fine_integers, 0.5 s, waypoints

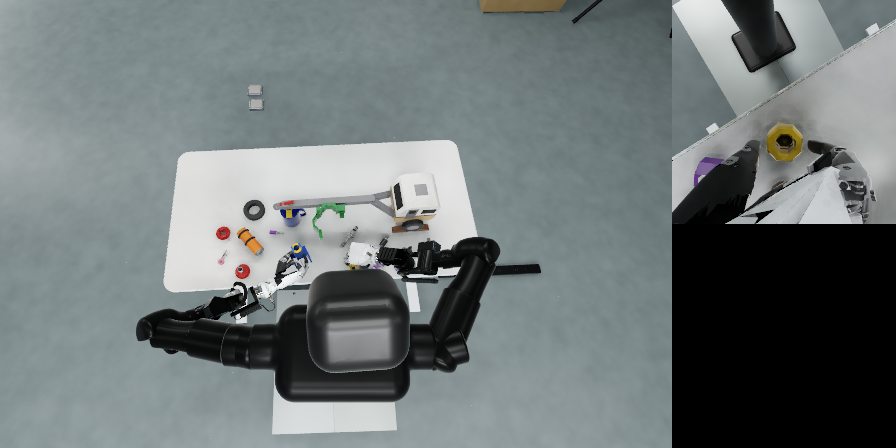R 272 -56 19, -23 12 -97, 47 89 0, 42, tips -17 114 200, -17 172 214, -29 117 165, -49 121 160, -70 124 156. L 294 139 132, 93 -26 -25, -27 -96 0, 32, tips 19 103 206, 21 166 209, 30 114 158, 51 119 153, 72 125 149. Camera 2 26 1207, 35 -1 -94, 0 -100 1
27210,-5615,1871,-6914,-28043,-959,4212,-1680,11379,20043,-1679,17154,21391,-2867,11716,16484,-4942,12113,15991,-6983,12407,15551,29374,13914,13244,23422,-3199,18160,3161,1934,10340,20637,2111,16583,20920,3013,11427,15750,5095,11927,15303,7168,12456,14882

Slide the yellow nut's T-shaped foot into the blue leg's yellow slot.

27109,-5634,1472,-6918,-28044,-960,3214,-1684,11468,20020,-1720,16785,21424,-2867,11716,16484,-4942,12113,15991,-6983,12407,15551,29373,13925,13225,23421,-3194,18176,0,1930,10296,20639,2111,16588,20920,3008,11428,15737,5095,11927,15302,7168,12456,14882
